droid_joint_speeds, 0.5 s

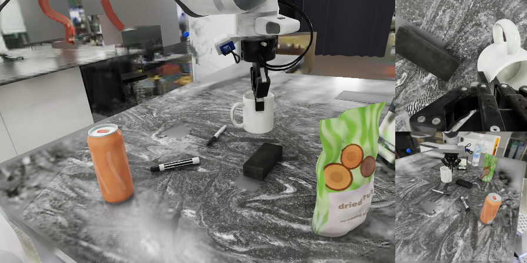R joints -1 11 -2 -101 -1 112 47, 614 -39 117, 0 -3 -100, 78 63 -2, 7. Camera 28 -363 365, 66 62 -43, 65 -75 -8

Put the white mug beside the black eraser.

[-0.06, 0.04, -0.06, -0.02, 0.01, 0.06, 0.03, 1.00]
